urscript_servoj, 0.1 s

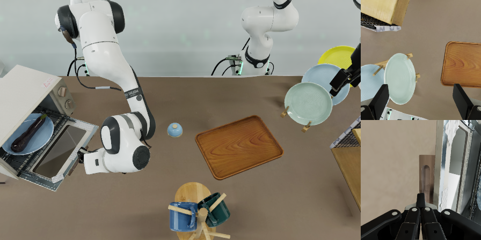R joints 25 46 -9 -79 -31 88 49, 596 -372 21, -29 -73 -62, -23 -58 78, 1. L joints -6 -8 10 -104 1 97 -17, 516 499 317, -1 0 -100, 41 -91 -1, 86. Camera 1052 -30 901, -59 3 -81, 2 100 2
servoj([0.4306, 0.8010, -0.1626, -1.3830, -0.5461, 1.5292, 0.8605]) # right
rq_move(253) # right
servoj([-0.1107, -0.1419, 0.1815, -1.8152, 0.0207, 1.6999, -0.2887]) # left
rq_move(5) # left

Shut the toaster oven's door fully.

servoj([0.4270, 0.7424, -0.1703, -1.4757, -0.5644, 1.5651, 0.8658]) # right
rq_move(254) # right
